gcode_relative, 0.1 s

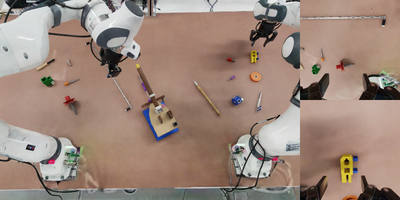R 620 -675 95, -28 -9 -96, -17 -98 14, 63. L 331 224 312, -12 46 -88, -86 -48 -14, 62. Camera -85 18 1042, 34 0 -94, -1 -100 -1

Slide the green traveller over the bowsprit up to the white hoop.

T1 G91 G1 X0.0 Y0.0 Z0.0 A0.0 B0.0 C0.0 S62.9
T2 G91 G1 X4.2 Y12.1 Z0.2 A0.2 B0.3 C0.2 S61.3
